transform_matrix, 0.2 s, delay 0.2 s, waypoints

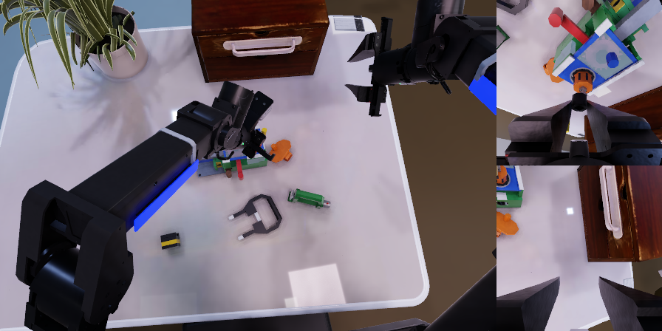R 526 -300 273, 53 28 -80, 85 -19 50, 46. L 467 -76 156, 31 -36 -88, 74 67 -1, 20. Camera 206 -40 759, 30 -3 -95, -16 -99 -2
right matrix: 0.012 0.846 0.533 0.526 0.940 -0.191 0.283 -0.300 0.341 0.497 -0.798 0.273; gripper: 0.046
left matrix: -0.598 0.738 0.314 0.467 0.645 0.675 -0.359 -0.076 -0.476 -0.012 -0.879 0.156; gripper: 0.020

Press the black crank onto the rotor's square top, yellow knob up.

right matrix: 0.015 0.848 0.529 0.526 0.938 -0.195 0.287 -0.300 0.347 0.492 -0.798 0.274
left matrix: -0.585 0.735 0.342 0.476 0.640 0.678 -0.362 -0.076 -0.498 0.007 -0.867 0.160; gripper: 0.008
